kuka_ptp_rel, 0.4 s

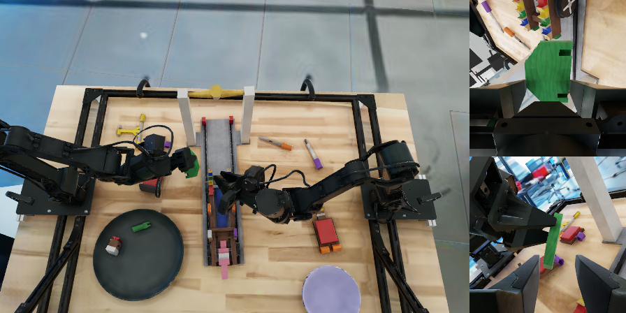R joints 12 111 49 49 46 39, 21 23 150, 56 81 -16, 65 -55 -53, 27. L joints 6 75 36 -4 -29 -84, 77 121 130, 47 -64 -61, 9 72 -68, 53. Camera -307 -1 1037, 40 -1 -92, 1 -100 2

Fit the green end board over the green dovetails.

R: GRIP(27.9)
L: PTP_REL {A1 -3.35, A2 3.99, A3 2.45, A4 0.31, A5 -5.35, A6 -6.90}
L: GRIP(11.7)
